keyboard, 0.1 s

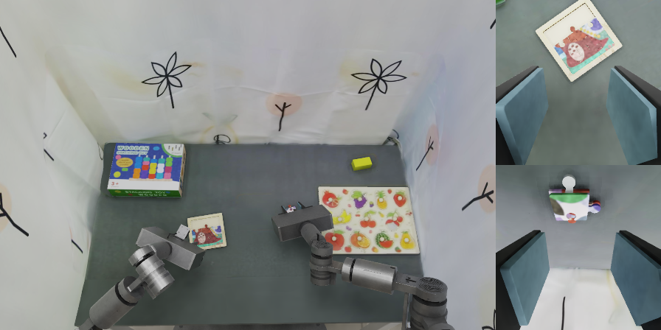R 111 1239 502, -18 74 65, -97 -1 -25, 43. L -189 1165 375, 19 90 38, 90 0 -44, 40. Camera 1295, -2 88 47, 100 2 0

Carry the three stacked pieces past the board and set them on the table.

R> a1 r2 s1 L> x1
